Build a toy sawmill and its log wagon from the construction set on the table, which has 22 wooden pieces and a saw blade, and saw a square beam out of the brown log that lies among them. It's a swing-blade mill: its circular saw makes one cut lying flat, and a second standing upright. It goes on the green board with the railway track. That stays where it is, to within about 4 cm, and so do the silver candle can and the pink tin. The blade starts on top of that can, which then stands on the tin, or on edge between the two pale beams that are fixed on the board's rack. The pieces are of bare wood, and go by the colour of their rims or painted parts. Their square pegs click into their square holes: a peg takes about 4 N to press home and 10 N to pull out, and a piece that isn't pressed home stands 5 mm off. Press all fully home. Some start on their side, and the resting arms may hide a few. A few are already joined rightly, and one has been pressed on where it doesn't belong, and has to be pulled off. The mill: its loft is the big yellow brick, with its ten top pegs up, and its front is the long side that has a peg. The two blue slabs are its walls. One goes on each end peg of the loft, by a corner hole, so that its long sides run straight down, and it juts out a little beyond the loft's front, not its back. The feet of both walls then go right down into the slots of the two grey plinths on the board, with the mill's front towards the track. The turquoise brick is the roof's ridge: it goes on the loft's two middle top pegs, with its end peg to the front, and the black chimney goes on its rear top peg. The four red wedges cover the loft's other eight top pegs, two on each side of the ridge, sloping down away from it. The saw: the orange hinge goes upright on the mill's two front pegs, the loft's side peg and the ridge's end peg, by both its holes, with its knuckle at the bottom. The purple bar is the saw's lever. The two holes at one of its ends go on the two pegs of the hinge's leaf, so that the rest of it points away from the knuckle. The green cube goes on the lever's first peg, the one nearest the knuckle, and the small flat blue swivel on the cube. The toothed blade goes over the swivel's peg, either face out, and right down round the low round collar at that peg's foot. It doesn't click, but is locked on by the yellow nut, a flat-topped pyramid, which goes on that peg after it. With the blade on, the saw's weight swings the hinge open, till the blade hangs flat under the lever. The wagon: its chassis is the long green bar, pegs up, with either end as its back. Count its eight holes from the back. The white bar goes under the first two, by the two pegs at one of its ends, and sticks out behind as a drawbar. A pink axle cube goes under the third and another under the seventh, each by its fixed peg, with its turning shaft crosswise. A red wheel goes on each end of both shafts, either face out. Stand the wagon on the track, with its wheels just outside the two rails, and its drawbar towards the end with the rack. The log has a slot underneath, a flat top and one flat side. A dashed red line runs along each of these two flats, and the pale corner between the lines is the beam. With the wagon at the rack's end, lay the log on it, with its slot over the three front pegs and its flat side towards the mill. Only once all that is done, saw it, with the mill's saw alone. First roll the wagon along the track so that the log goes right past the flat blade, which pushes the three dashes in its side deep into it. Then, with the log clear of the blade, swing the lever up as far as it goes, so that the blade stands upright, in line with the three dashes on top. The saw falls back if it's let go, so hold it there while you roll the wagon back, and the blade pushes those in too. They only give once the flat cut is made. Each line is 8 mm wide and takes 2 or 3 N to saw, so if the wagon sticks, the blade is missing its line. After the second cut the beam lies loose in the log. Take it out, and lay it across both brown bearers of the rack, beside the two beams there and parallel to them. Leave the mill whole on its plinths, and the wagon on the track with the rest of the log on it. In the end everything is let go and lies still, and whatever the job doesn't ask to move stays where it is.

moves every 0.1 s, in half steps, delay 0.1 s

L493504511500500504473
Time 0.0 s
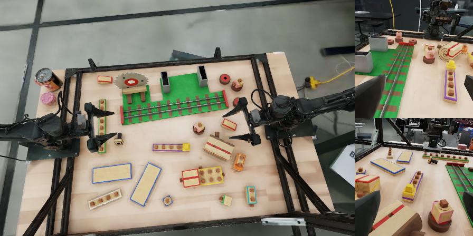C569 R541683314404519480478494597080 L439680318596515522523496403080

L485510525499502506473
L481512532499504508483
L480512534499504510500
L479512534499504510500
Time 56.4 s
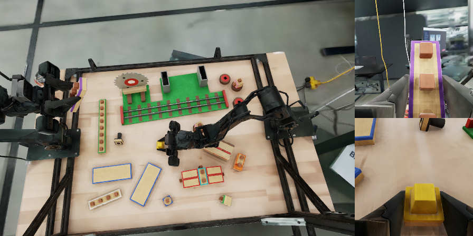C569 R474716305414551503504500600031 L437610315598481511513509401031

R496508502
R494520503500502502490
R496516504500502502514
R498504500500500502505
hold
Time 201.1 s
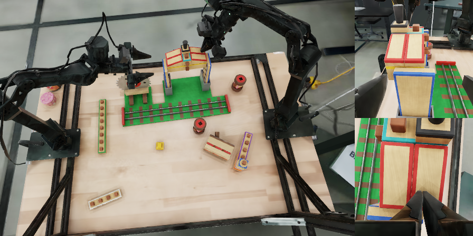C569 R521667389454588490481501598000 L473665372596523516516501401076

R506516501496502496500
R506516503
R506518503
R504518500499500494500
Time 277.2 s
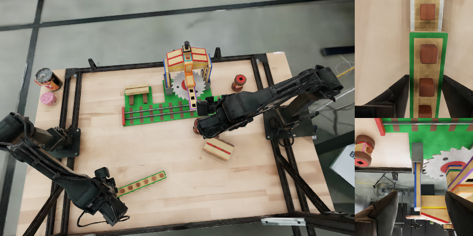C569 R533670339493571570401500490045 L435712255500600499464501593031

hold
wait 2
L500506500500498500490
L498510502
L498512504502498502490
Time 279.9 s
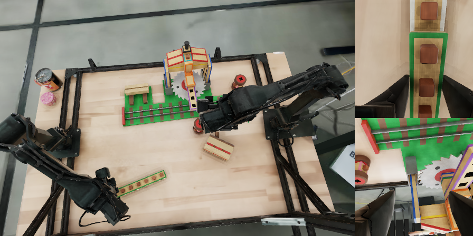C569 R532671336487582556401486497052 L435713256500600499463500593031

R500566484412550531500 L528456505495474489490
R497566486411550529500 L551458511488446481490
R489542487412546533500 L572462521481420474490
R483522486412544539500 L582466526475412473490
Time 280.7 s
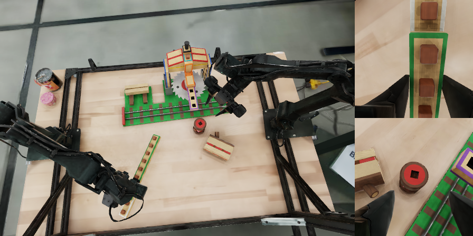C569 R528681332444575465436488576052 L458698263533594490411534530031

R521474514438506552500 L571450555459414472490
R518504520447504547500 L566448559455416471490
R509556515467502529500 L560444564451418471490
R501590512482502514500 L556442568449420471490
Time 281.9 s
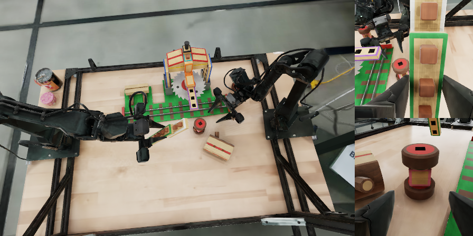C569 R533707333420526446445502583052 L487662306588545515516501401031

L495438572448460459490
L493452554461470466490
L495474526480486482490
L497492508493496493490
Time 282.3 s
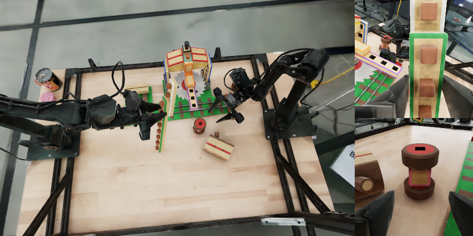C569 R533707333420526446445502583052 L487651320592528528537463415031

hold
hold
hold
hold
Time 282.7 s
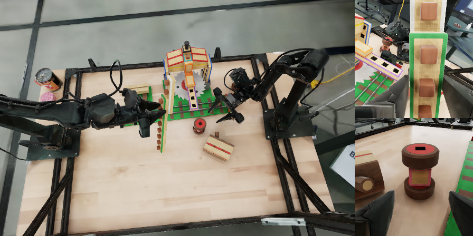C569 R533707333420526446445502583052 L486651320592527529538461416031

R485504488
R468508479502500502500
R451510469502500502492
R443514464502502500492
R451512469500502500494
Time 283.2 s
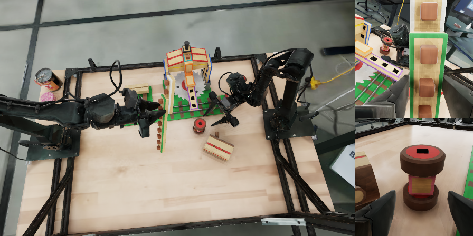C569 R526709329420526446445501583048 L486651320592527529537461416031

R460510476
R479506490500502500460
R492502497500500500460
R498500502500500500468
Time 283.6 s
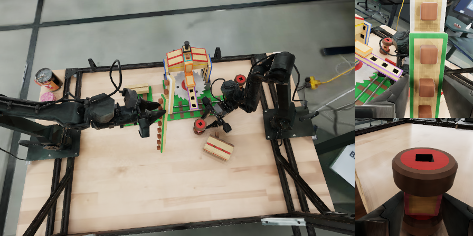C569 R520711324420527447445500583032 L486651320592527529537461416031

R498500500500500500470
R498500502500500500470
R500500502500500500470
hold
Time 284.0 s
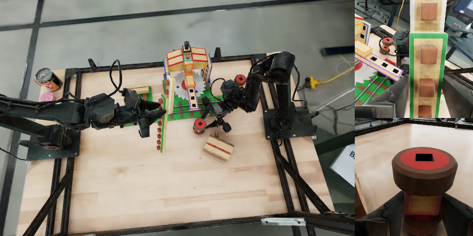C569 R520711325420527447445501583031 L486651320592527529537461416031

hold
R507476491
R512452481
R510424463499498506490
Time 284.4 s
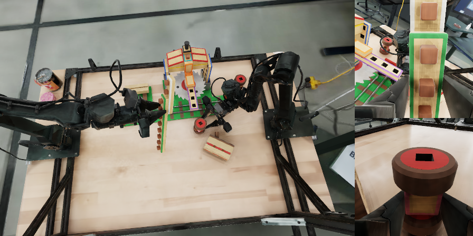C569 R521708324420527447445500584031 L486651320592527529537461416031

R505406450501496514490
R503388432499494526490
R504380418497492534490
R514374419492492537490
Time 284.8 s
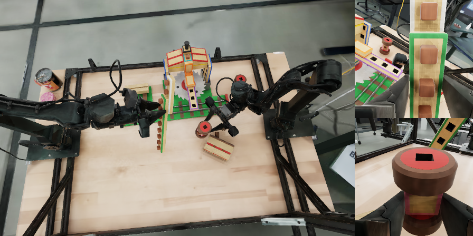C569 R521689313419517444443493582031 L486651320592527529537461416031

R525370426490494541490
R495388467517514550490
R461406504542536561490
R429444545563556555490
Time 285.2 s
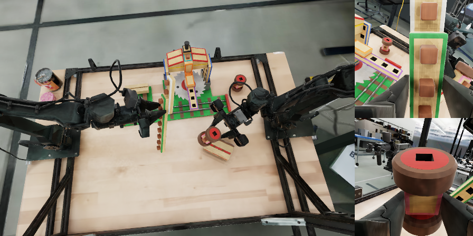C569 R521666302416494447450471582031 L486651320592527529537461416031

R419474564568562545490
R420498576575564530490
R428504579578566520490
R432502554557548512490
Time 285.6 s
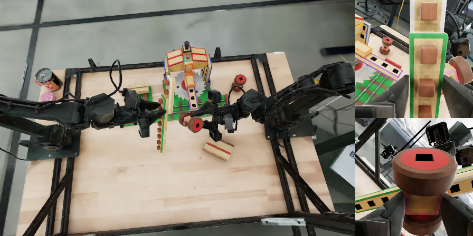C569 R508661313404487475492429569031 L486651320592527529537461416031

R435494528533530507490
R463490506512510503490
R488494501
hold
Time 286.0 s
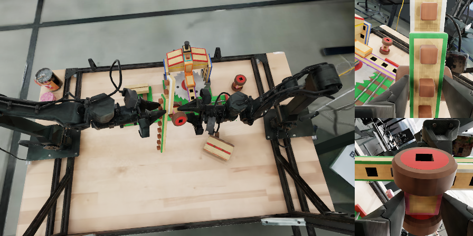C569 R496661321401487495510411545031 L486651320592527529537461416031

hold
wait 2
R492494495494504497490
R485488490489508493490
R484490494490508495490
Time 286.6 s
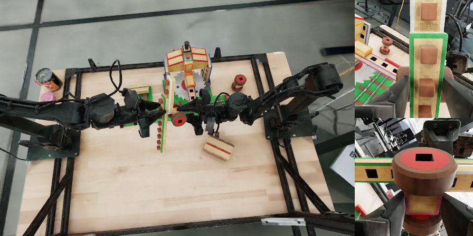C569 R495661320401488496509412547031 L486651320592527529537461416031

R488494497
R492496497
R492494497
R494496499
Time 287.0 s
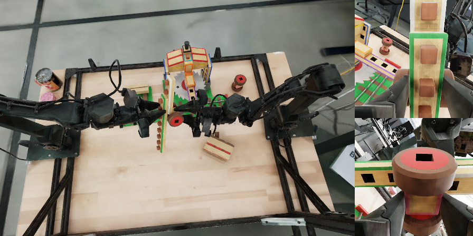C569 R493660319401490500509413549031 L486650320592526529537461416031

R494498499
R496498500
hold
hold
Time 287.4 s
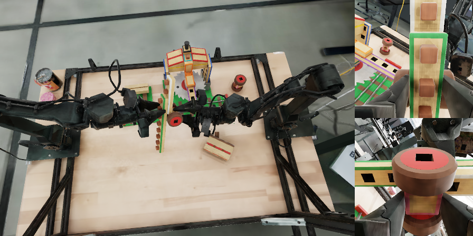C569 R493660319401490500509413549031 L486650320592526529538461416031

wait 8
R504498502
R506500503
R508502503
R510504503
R512504503
R510504503
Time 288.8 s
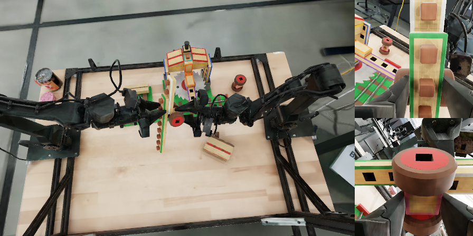C569 R494660320401490500509413549031 L486651320592527529537461416031

R506500503
hold
hold
hold
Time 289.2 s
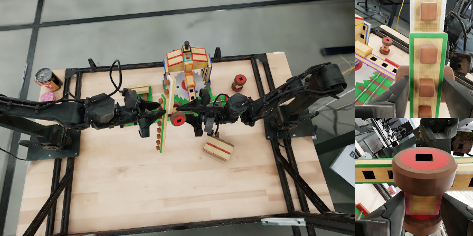C569 R495660320401489500509413549031 L486651320592527529537461416031

hold
R494500499
R490500497
R488496497
R490494497
R494494499
R498494502
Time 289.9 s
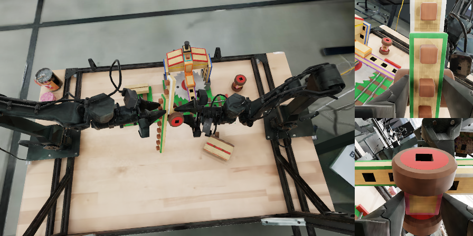C569 R493660319401490499509413549031 L486650320592527528537461416031

R498494500
R499498494
R498500498
R496504498
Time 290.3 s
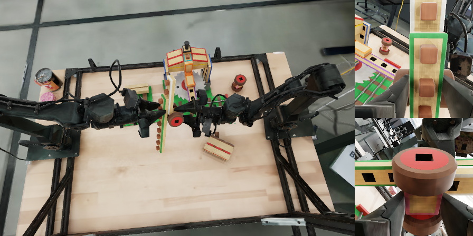C569 R493660319400490500508413549031 L486650320592526528537461416031

R496500504
R495496506
R498492502
R500490500
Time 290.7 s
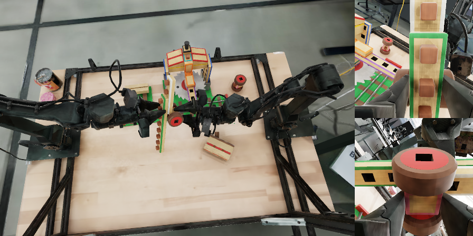C569 R493660320401490500509413549031 L486651320592527529538461416031

R498494498
R496498498
R494496495
R494496497
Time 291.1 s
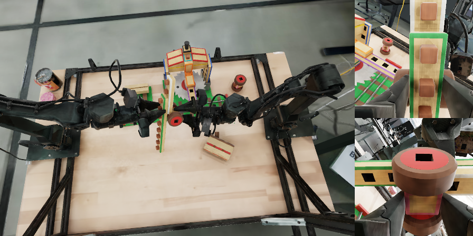C569 R493660320401490500509413549031 L486650320592527529538461416031

R494496499
R496496498
R496496498
R496496498
R496496500
R496496500
R498496498
R498496498
R498496498
R496496500
R496498500
R498496498
R498496498
R504498500
R510502503
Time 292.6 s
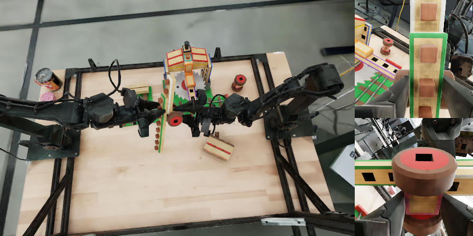C569 R492660320401490500509413549031 L486650320592526529538461416031

R512504503
R510504501
R508500503502496502490
R508502505506496505490
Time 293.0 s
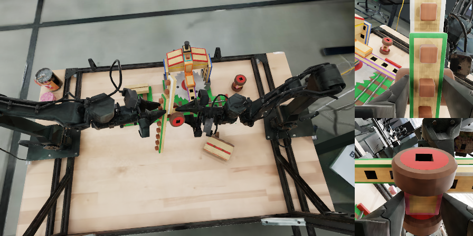C569 R494661320401490500509413549031 L486651320592527529537461416031

R508502505508496505490
R508504505508496505490
R506504503506496503490
hold
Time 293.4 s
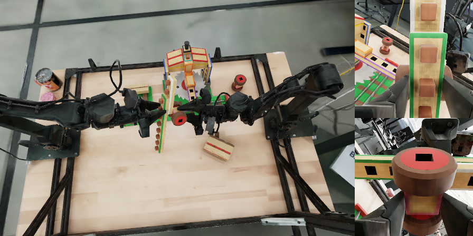C569 R496661321401487496510412546031 L486651320592527529537461416031

hold
hold
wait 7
R490498497492506497490
R479494492487510493490
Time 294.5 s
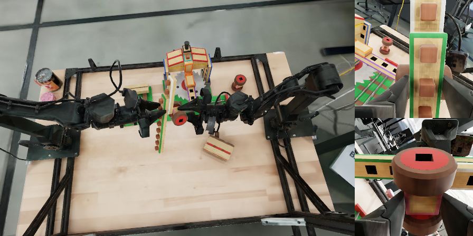C569 R496661320401487495510412546031 L486651320592527529537461416031

R480494494490508495490
R488494497
R496494500
R498492504
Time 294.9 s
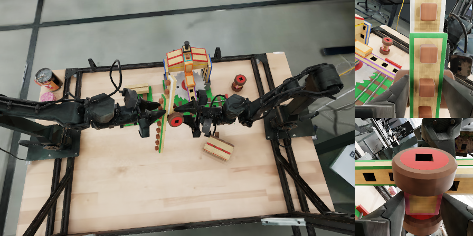C569 R493661319401489500509414550031 L486651320592527529537461416031

R498496498
R499498494
R498500496
R496504500
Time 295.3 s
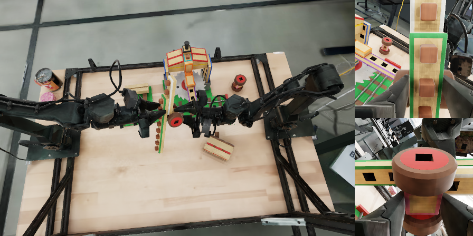C569 R493661319401490501509414550031 L486651320592527528537461416031

R496502504
R495496508
R498492504
R498490500
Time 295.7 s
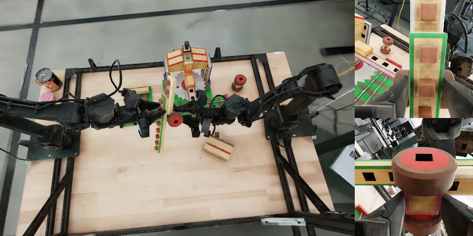C569 R493661320401489500509413549031 L486651320592527529538462416031

R498494498
R496498498
R494498497
R494496499
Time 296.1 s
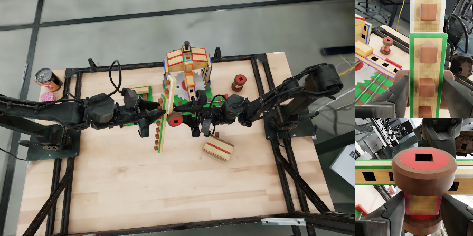C569 R493660320401489501509413549031 L486651320592527529538461416031

R494496497
R496496498
R496496500
R496496500
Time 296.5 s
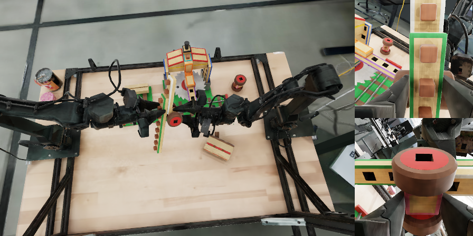C569 R492660319401489501510413549031 L486650320592527529538461416031

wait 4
R498496500
hold
R498498498
R496496498
R496496500
R498496500
R506500503
R512504501
R512506503
R512504503
R510504503
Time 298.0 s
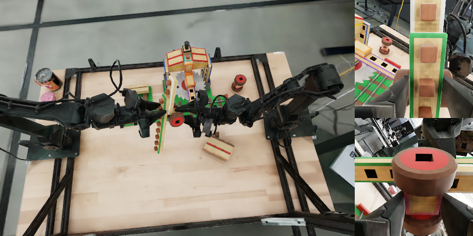C569 R494661320401489500509413549031 L486651320592527528537461416031

R510502503
R510502503
R510502503
R508502503
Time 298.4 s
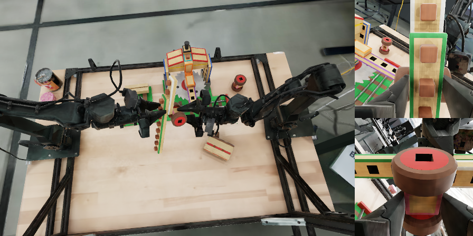C569 R496662320401489500509413549031 L486651320592527528537461416031

R504502502
hold
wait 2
R486492495498500498490
R473488491
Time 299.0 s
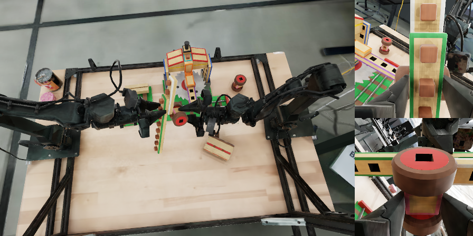C569 R496662320401489500509413549031 L486651320592527528537461416031

R479488494
R490496497
R494498499
R494492501
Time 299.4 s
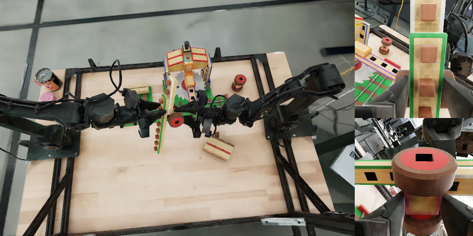C569 R493660319400490500508414550031 L486651320592527528537461416031

R498492504
R498494498
R499496492
R496502496
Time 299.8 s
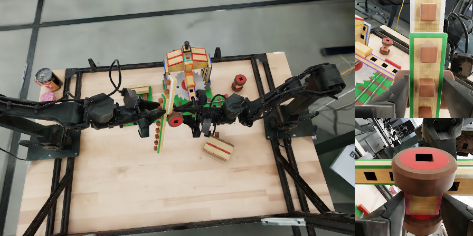C569 R493660319400491500508414550031 L486650320592526529537461416031

R494506499
R496500504
R495496508
R498492504
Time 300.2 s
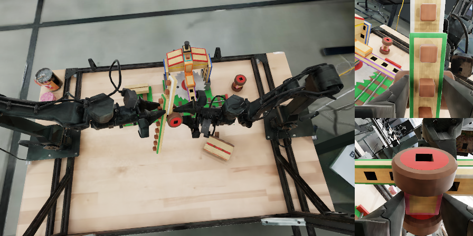C569 R492661319400490501509414550031 L486651320592527529538461416031

R500488500
R498492498
R496500496
R494498497
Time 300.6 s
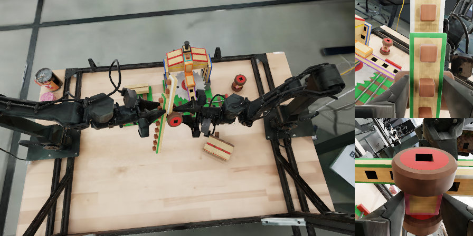C569 R492660319400491500508414550031 L486650320592526529538461416031

R494496497
R496496500
R498496500
R498496502
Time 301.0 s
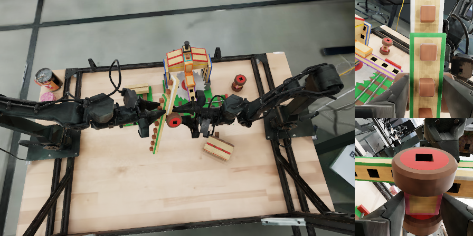C569 R492661319400491500508414550031 L486650320592527529537461416031

R498496500
R498496500
R498496500
R498494500
R498494502
R498496500
R498496500
R498496500
R498496500
R500494502
R500494500
R496494500
R492492497 L502502500
R492488497 L502504500
R490488497 L502504500500500502490
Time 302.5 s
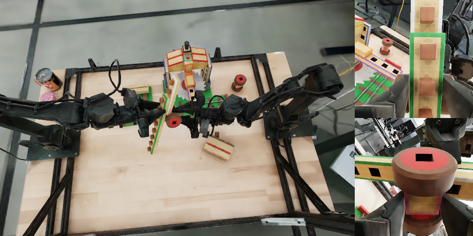C569 R491660318400491500508414550031 L486650320592526529537461416031

R490486497500498504490 L502506500
R492486495 L502506500
R494490497 L502506500
R496488500 L502508500
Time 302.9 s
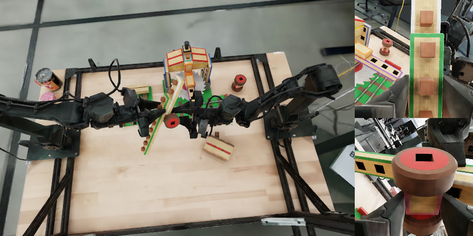C569 R490660318400492500507414550031 L486650320592526529537461416032

R498490500 L502508500
R498490500 L502508498
R498492500 L502508500
R498490500 L502508498
R498490500 L502508500
R498490500 L502508498
R498490500 L502508500
R498490500 L502508500
R498490500 L502508500
R498490500 L502508498
R498492500 L502508500
R506494503 L500500500
R513496507500500500490 L498494502500500500490
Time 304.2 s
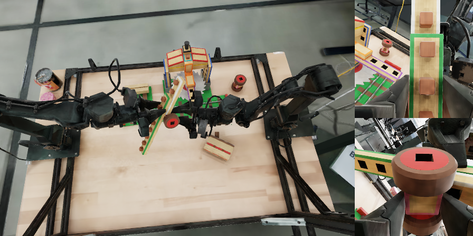C569 R490660318400491500507414550031 L486649320592526529537461416031

R519498510 L498496500
R519500510502500498490
R511502507 L500504500
R504500504 L494502499503494488490
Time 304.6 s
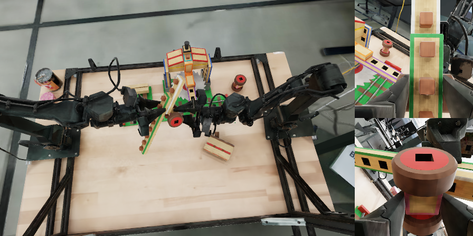C569 R493660319400492499507413550031 L486649321592526529537461416031

L490500499507490475490
L492502499504492480490
L494498499504492480490
L492496499506492477490
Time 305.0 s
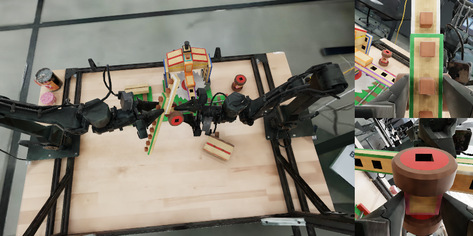C569 R493660320400492499507413550031 L485649320593514534536459416031

L490500499507490475490
L490498501504490476490
L492498499504490476490
L494500499503494486490
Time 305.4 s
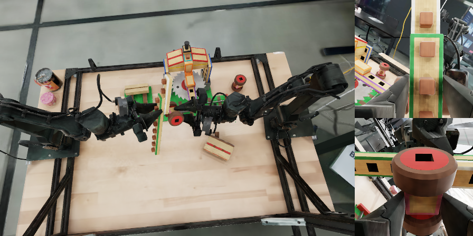C569 R493660320400492499507413549031 L483649320592497540534456417031

hold
hold
hold
hold
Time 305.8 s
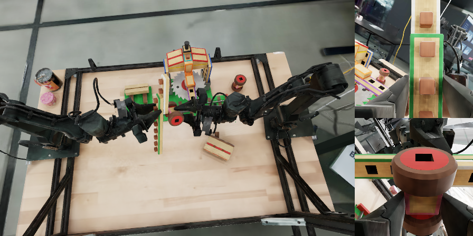C569 R493660320400492499507413549031 L483649320591492541534457417031

R496498498
R492498495500500502490
R492496497
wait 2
R496500498
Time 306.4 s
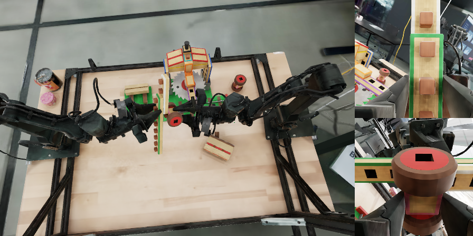C569 R492659319400491499507413550031 L483649320591492541534457417031

R492498497
R490498499
R490498497
R494498499
